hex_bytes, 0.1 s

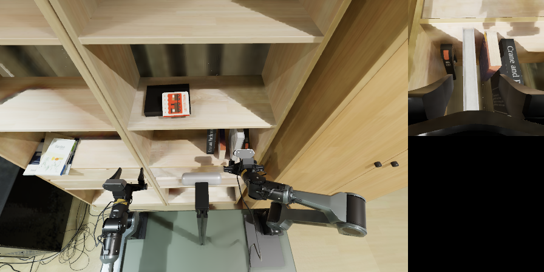R 160 754 376, -8 66 74, -100 -6 -6, 65. L -303 755 331, -1 14 99, -100 -3 -1, 86. Camera 917, 1 83 56, 100 -1 0

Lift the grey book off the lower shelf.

8008008007FA7F7801414800800800800800800000
